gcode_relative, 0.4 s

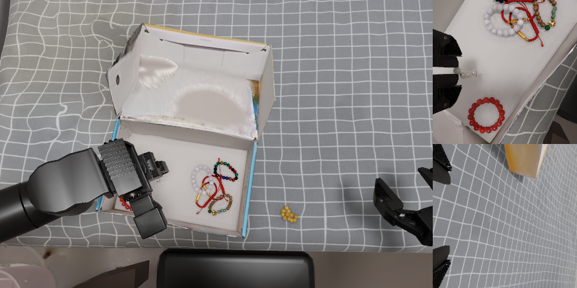R 372 -345 188, 79 19 -59, 25 -97 2, 82. L 372 204 114, 8 4 -100, -41 91 0, 9. Camera 292 9 856, 20 5 -98, 1 -100 -5

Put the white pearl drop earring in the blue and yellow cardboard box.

T2 G91 G1 X16.7 Y9.3 Z-30.9 A0.0 B0.1 C-0.1 S4.5
